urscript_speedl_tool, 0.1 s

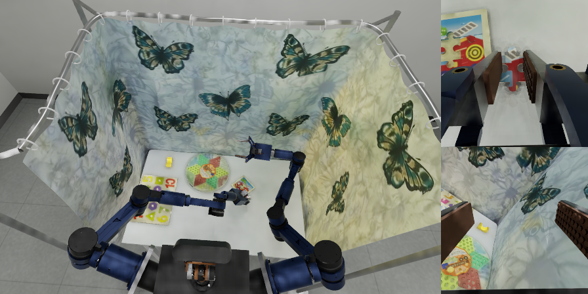R 102 1065 728, -99 1 17, 12 -66 74, 75. L 180 1353 571, 50 81 31, 52 1 -85, 21. Camera 1390, 1 82 57, 100 -2 0

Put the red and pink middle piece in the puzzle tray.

speedl(in_tool([0.000, 0.000, 0.000, 0.00, 0.00, 0.00]), a=5) # right
rq_move(0) # right
speedl(in_tool([0.015, -0.067, 0.012, 0.09, 0.00, -0.11]), a=5) # left
rq_move(194) # left
